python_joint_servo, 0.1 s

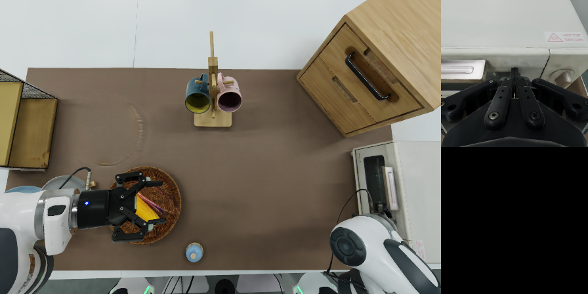R joints 25 -26 -15 -156 -59 99 132, 343 -523 161, 0 -81 -58, -100 1 0, 0. L joints -21 -23 12 -138 -66 111 84, 431 145 303, 5 -90 -42, -89 -23 38, 87. Camera 486 14 758, 16 -1 -99, -1 -100 1
right.servo_j([0.442, -0.456, -0.255, -2.714, -1.024, 1.726, 2.297])
right.gripper.move(0.000)
left.servo_j([-0.372, -0.395, 0.203, -2.415, -1.147, 1.946, 1.460])
left.gripper.move(0.087)

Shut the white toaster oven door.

right.servo_j([0.455, -0.407, -0.209, -2.697, -0.999, 1.672, 2.372])
